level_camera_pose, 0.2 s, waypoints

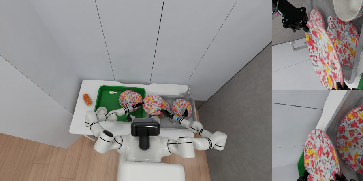R 238 1273 441, -67 45 58, 32 89 -32, 2. L 69 1274 519, 82 33 47, -41 91 6, 2. Camera 1435, 0 89 46, 100 0 0
R560818360433545558532589468002 L517818380582533547459591506002

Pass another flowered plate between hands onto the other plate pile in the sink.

R560818360433545559532589468000 L517818380582533547459591506024
